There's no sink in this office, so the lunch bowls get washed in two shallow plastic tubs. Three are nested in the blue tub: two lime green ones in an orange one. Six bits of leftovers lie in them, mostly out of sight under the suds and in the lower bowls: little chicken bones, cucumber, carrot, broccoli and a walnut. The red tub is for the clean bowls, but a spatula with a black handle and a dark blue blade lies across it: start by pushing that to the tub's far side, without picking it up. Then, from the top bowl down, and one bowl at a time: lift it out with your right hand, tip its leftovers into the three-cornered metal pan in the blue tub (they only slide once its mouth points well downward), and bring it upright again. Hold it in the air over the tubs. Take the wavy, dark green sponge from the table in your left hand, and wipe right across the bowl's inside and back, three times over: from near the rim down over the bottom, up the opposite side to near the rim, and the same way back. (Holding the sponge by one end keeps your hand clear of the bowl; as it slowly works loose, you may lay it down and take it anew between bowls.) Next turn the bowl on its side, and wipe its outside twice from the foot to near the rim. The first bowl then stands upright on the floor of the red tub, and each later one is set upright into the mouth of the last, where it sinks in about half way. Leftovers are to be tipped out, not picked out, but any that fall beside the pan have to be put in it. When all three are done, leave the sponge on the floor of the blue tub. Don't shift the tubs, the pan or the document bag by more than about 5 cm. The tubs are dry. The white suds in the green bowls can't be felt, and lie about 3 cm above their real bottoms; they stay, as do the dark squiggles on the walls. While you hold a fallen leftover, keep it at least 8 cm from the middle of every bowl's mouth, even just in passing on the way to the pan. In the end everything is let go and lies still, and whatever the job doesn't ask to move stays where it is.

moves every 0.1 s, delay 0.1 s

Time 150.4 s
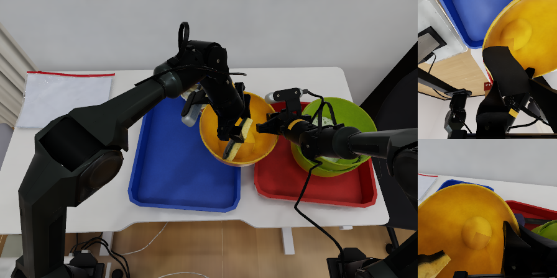C563 R545668355479570568597507522008 L518643326542590488533498594055

L497501498
L498501498
L498501498
L498502498
L498501498
L499501498
L499501498
L499501498
L499501498
L499501499
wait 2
L500504499502500500490
L500506498504501499490
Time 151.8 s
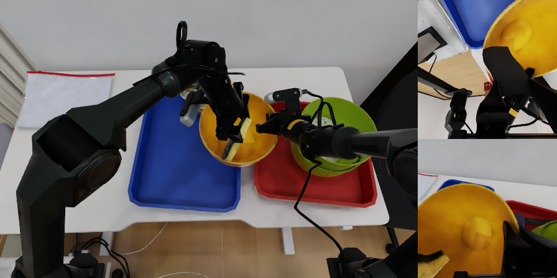C563 R545668355479570568597507523008 L517643326542590487533498594055

L501511497507502498490
L502516496511503497490
L502519497511503498490
R501499501500503502493 L502520500510503499490
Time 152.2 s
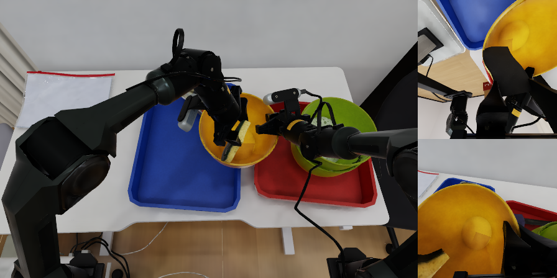C563 R545668355479571567597505525008 L516644324544589493533491594055

R501498501500503502493 L507530506506503501490
R501499501500503502493 L511538511502503502490
L516552518502502506490
L519562524503501508490
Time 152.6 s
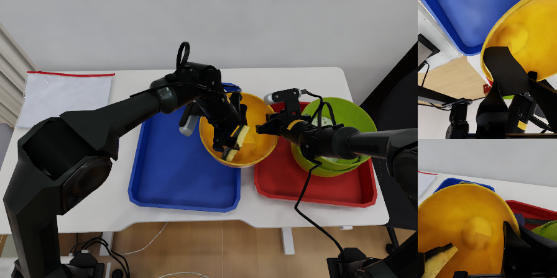C563 R545668355479571567597505524008 L517653326542590495537487592055

L519554534509499509490
L517545542515498509490
L517528545522501504490
R499499500 L519514548528504499490
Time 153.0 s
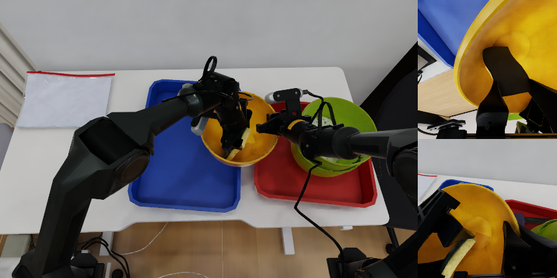C563 R546668355480571568597507521008 L521668334532595501538487591055

R498499500 L521495545529509493490
R494501497500497499493 L522483545528512488490
R492502496499496499493 L517466542525511483490
R493503494499496498493 L515446543524509478490
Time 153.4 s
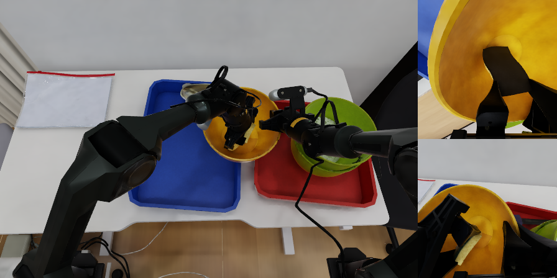C563 R548666357481569570598508518008 L523670339533594514547471583055

R493505493498496498493 L517428542523502474490
R494508491497496498493 L521413538523496472490
R497513490495497497493 L524414534522493474490
R505509496497500498493 L517435521515493481490
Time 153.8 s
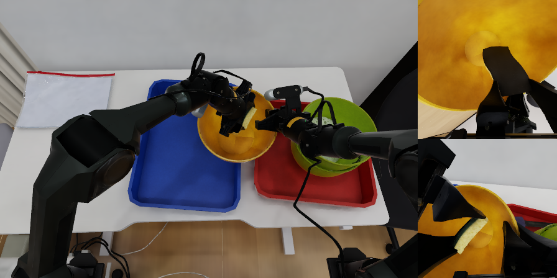C563 R544665356478568570597508523008 L524656346550583524542452577055

R509504501 L509478513509497492490
R508502502 L507504511507501498490
R506501502 L506527512505503505490
R504500503 L505546513503505511490
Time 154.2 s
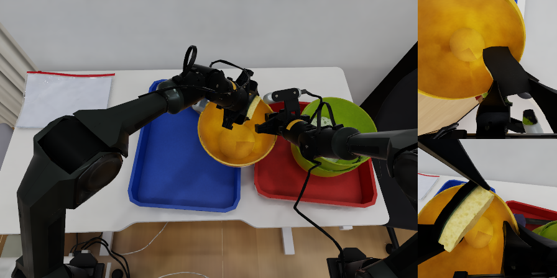C563 R545667355479570568597507523008 L525651347553580528538448576055

R502499502 L507552508499500513490
R501498502 L510549502496495513490
R500498502 L507533495493489510490
R500498502 L502520491490487508490
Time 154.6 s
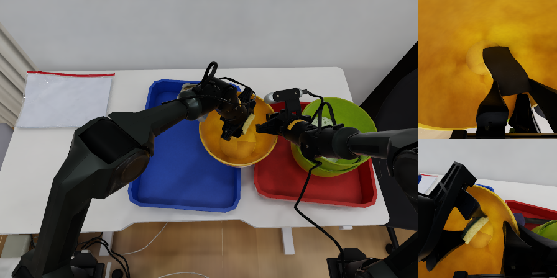C563 R545668355480571568597506523008 L523670345538590520546462580055

R499496502 L496508480484489503490
R499496502 L492506468478493501490
R499496502 L492492461480497496490
R499496503 L491476459483500492490
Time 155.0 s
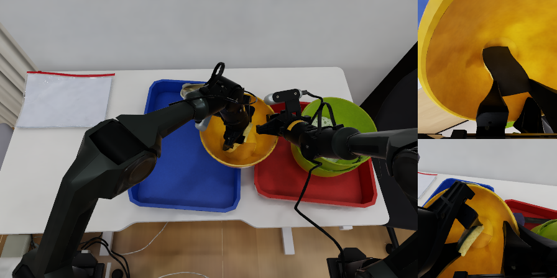C563 R546668355480571567597506523008 L521671337531595507539480590055

R499496502 L492459467491500489490
R500496503 L492447475496500489490
R500496503 L493452481500499491490
R500497503 L496459486502498493490
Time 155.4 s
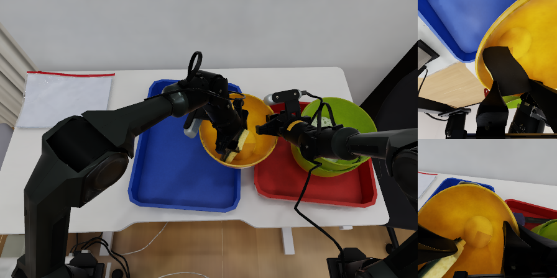C563 R545668354480571567597506523008 L517657326540592497538487592055

R500497503 L501481496501498496490
R501497503 L506500502499498498490
R501498502 L512526509498499501490
R501498502 L517544515498500504490
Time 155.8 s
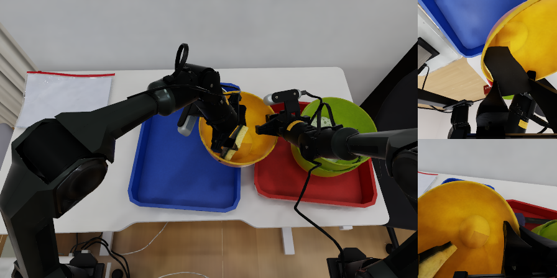C563 R545668355479571568597506523007 L516651325543590498538485591055

R501498502 L519555524502499507490
R500498501 L518557531505498509490
R500498501 L516542540514499508490
R499498501 L516528546522499506490
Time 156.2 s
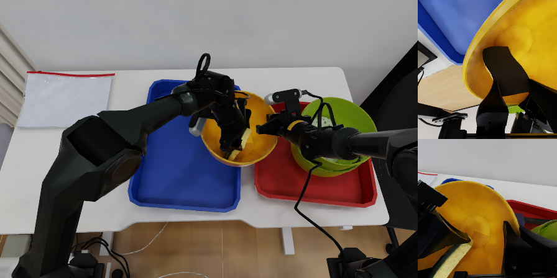C563 R545668355480571568597506523007 L520666332536593498538487592055

L518510544526504500490
L520501545529508495490
R496502496 L517485547527511488490
R495505493497498499493 L513469547526513484490
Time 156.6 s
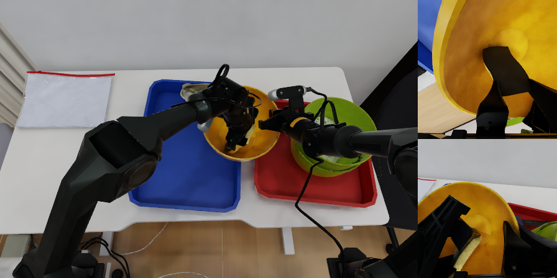C563 R547666357481568571598507520008 L524670338531594512544474586055

R494507491497497498493 L513447543524508479490
R494507491496497498493 L516427542523502474490
R495511490496496497493 L518420536521496474490
R501510493497498498493 L516425524516493477490
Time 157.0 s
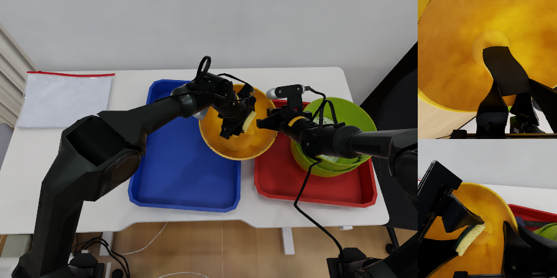C563 R545665357479568570597508521008 L524660346547586522545455577055

R505506497 L511454514511495486490
R505504499 L508476511508497492490
R504502501 L506505512506501499490
R503502501 L506525513505504504490
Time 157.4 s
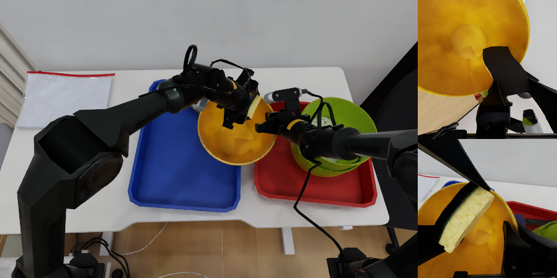C563 R545667355479570569597507523008 L525650347554579528538447576055

R502502501 L507543511503503510490
R501501501 L506553510500500514490
L505547504497494513490
L504537497494489511490
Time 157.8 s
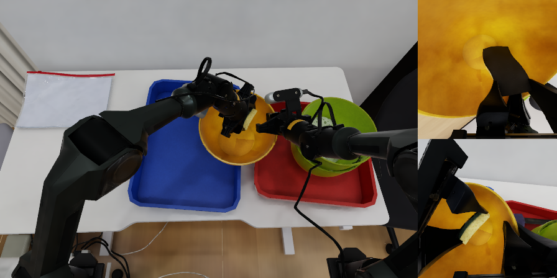C563 R545667355480570568597507522008 L523666346542588522547458578055

L501519489489488507490
R499497502 L495511481482489505490
R499497502 L491505467478493501490
R499497502 L492499458477497497490
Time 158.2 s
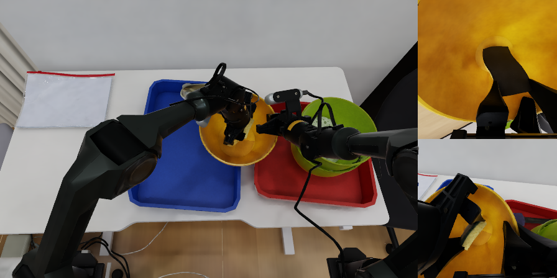C563 R546668355480571568597507522008 L522670341531594513541474587055

R499497502 L491479460484499492490
R499497502 L492459467491500489490
R501496504 L493450474496499489490
R502495505 L494449480499498490490
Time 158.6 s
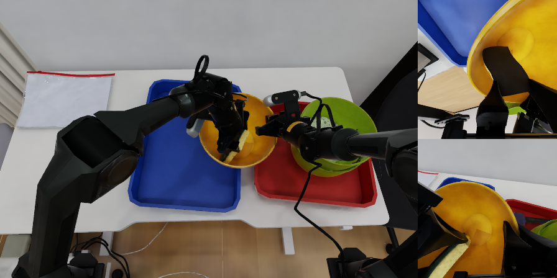C563 R545669354479571567597506524007 L518662329537593497539487591055

R502495504 L497462487501498493490
R502496504 L499473493502498495490
R502496504 L502486496501499497490
R502497503 L504493497
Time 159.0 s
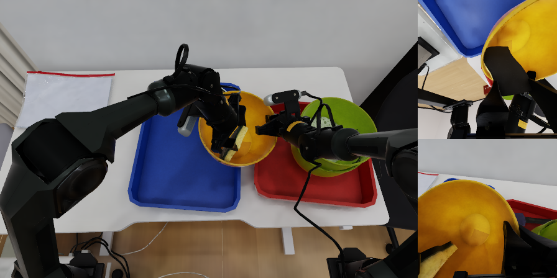C563 R545668354479571568597506523007 L515650325543590498537484591055

R502498502 L505497498
R501498502 L505498498
R501498502 L505498497
R501498502 L505498497
R501499501 L504498497
L504498497
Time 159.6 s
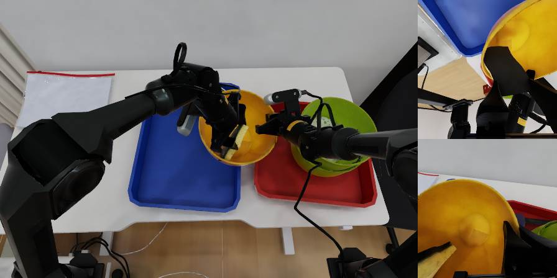C563 R545668355479570568597506524007 L515649325543590499537483591055

L503499497
L503499497
L504502499501498502490
L504505501503498504490
L507516506504499506490
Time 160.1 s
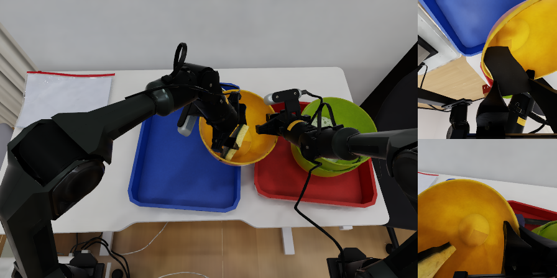C563 R545668355479570568597505524007 L516649325543590500536483592055

L509526511504500507490
L511543520503500509490
L510557527503501511490
R498500499 L507554539508501512490
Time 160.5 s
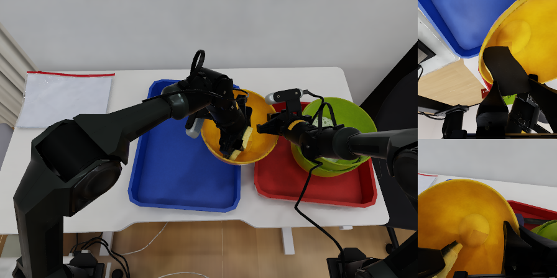C563 R546668355480570568597506522007 L520656327538593502535484592055

R498500499 L503545548513501512490
R498500499 L504528551521504509490
R498501499 L507515553526508504490
R498502498499497498494 L510497549528511499490
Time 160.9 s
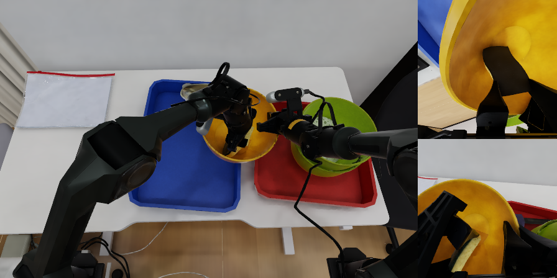C563 R546667356480569569598508520007 L523668335527596510537480591055

R496504495498497498494 L510486551529512495490
R495505493497497498494 L508474548526513490490
R495507491497497497494 L507462544523515486490
R496508491497497497494 L510441543522512480490
